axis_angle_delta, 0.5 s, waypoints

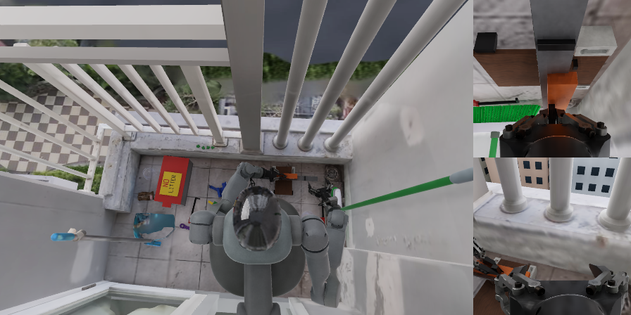R 302 -345 233, 78 21 -59, 26 -97 0, 97. L 344 -181 98, -2 -86 -50, 100 -2 0, 10. Camera -11 6 1834, 26 7 -96, 4 -100 -7

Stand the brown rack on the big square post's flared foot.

left position: 0.0 0.3 5.6; rotation: -0.12 -0.99 -0.11 1.4; gripper: 0.0
